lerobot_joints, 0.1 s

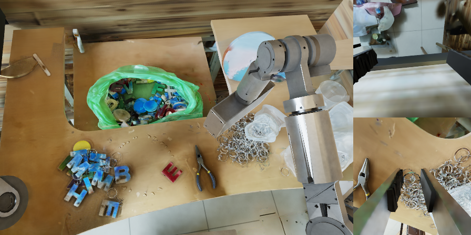R joints 133 -107 -76 -69 -31 111 -26, 457 -149 116, -1 0 -100, 56 -83 -1, 24. L joints 37 95 -111 -102 49 143 -56, 414 536 229, 1 0 -100, 100 -1 1, 96. Camera 194 68 749, 42 -12 -90, -9 -99 10
{"right_j1.pos": 133.4, "right_j2.pos": -107.2, "right_j3.pos": -76.4, "right_j4.pos": -69.1, "right_j5.pos": -30.5, "right_j6.pos": 110.9, "right_j7.pos": -25.8, "right_grip.pos": 25, "left_j1.pos": 37.1, "left_j2.pos": 94.9, "left_j3.pos": -110.6, "left_j4.pos": -102.3, "left_j5.pos": 48.5, "left_j6.pos": 143.2, "left_j7.pos": -55.8, "left_grip.pos": 100}

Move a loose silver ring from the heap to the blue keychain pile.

{"right_j1.pos": 133.1, "right_j2.pos": -108.3, "right_j3.pos": -80.1, "right_j4.pos": -73.3, "right_j5.pos": -30.1, "right_j6.pos": 115.7, "right_j7.pos": -24.5, "right_grip.pos": 19, "left_j1.pos": 37.1, "left_j2.pos": 94.9, "left_j3.pos": -110.6, "left_j4.pos": -102.3, "left_j5.pos": 48.5, "left_j6.pos": 143.2, "left_j7.pos": -55.8, "left_grip.pos": 99}
